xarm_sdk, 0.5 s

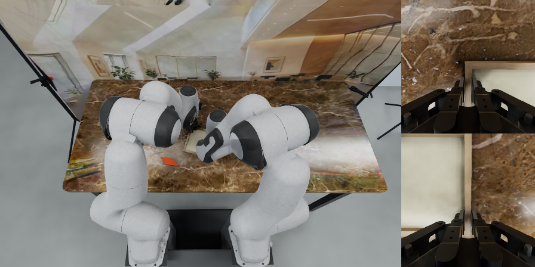R 374 -71 26, -1 0 -100, -26 -96 0, 10. L 499 48 27, -1 0 -100, -26 -97 0, 10. Camera -139 9 1144, 48 -1 -88, -1 -100 1
right.set_servo_cartesian([373.8, -71.0, 26.3, -179.9, 0.4, -15.4])
right.set_gripper_position(100)
left.set_servo_cartesian([498.7, 47.9, 26.6, 179.9, 0.4, -15.2])
left.set_gripper_position(101)

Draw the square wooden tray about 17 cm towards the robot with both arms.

right.set_servo_cartesian([314.2, -72.5, 27.5, -179.8, 0.2, -15.5])
right.set_gripper_position(4)
left.set_servo_cartesian([438.3, 47.0, 27.7, 179.9, 0.2, -15.2])
left.set_gripper_position(2)
